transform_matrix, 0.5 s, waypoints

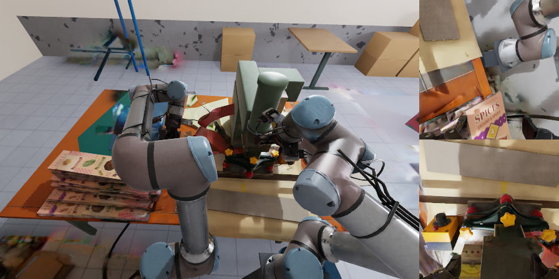R 373 -161 413, 46 -2 -89, -2 100 -3, 87. L 436 284 272, -66 16 -73, -67 31 68, 73. Camera -87 72 920, 68 1 -73, 4 -100 2
right matrix: -0.886 -0.021 0.464 0.373 -0.033 0.999 -0.019 -0.161 -0.463 -0.033 -0.886 0.413; gripper: 0.087
left matrix: -0.341 -0.667 -0.662 0.436 -0.935 0.315 0.165 0.284 0.099 0.675 -0.731 0.272; gripper: 0.073

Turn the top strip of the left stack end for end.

left matrix: -0.305 -0.602 -0.738 0.463 -0.942 0.075 0.329 0.279 -0.142 0.795 -0.589 0.209; gripper: 0.072
